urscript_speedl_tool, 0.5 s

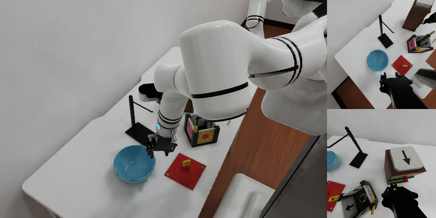R 167 698 843, -45 88 14, 30 0 96, 11. L -4 613 460, -13 98 16, 96 9 26, 43. Camera 799, 1 68 73, 100 -1 0

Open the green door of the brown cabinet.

speedl(in_tool([-0.084, 0.097, -0.044, 0.23, -0.07, -0.45]), a=5) # right
rq_move(236) # right
speedl(in_tool([0.000, 0.000, 0.000, 0.00, 0.00, 0.00]), a=5) # left
rq_move(73) # left
